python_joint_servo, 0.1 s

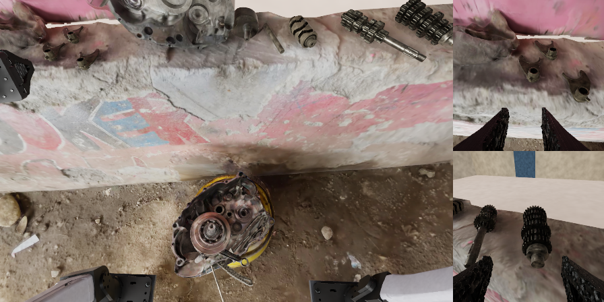R joints -38 100 102 -27 -68 -21, 444 -440 397, 83 53 -16, 53 -85 -6, 67. L joints 13 75 99 -56 5 2, 352 370 410, 84 10 -53, 13 -99 1, 33. Camera 57 3 705, 44 3 -90, 3 -100 -2
right.servo_j([-0.655, 1.754, 1.775, -0.466, -1.189, -0.364])
right.gripper.move(0.067)
left.servo_j([0.233, 1.313, 1.724, -0.972, 0.091, 0.039])
left.gripper.move(0.033)

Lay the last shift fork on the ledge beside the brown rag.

right.servo_j([-0.705, 1.686, 1.784, -0.525, -1.230, -0.389])
right.gripper.move(0.068)
left.servo_j([0.238, 1.270, 1.736, -0.929, 0.126, 0.050])
left.gripper.move(0.034)
